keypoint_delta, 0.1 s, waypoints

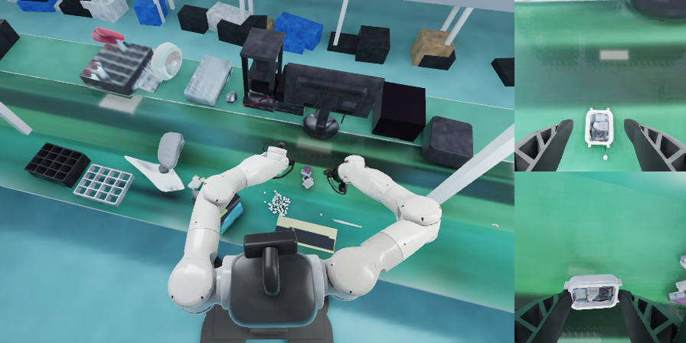R 340 1165 642, -4 91 41, -100 -7 6, 43. L 82 1148 718, 16 82 54, 96 0 -28, 51. Camera 1211, -2 87 49, 100 2 0

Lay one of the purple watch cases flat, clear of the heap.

R499516500488499501509501500 L498499501506499499498501501
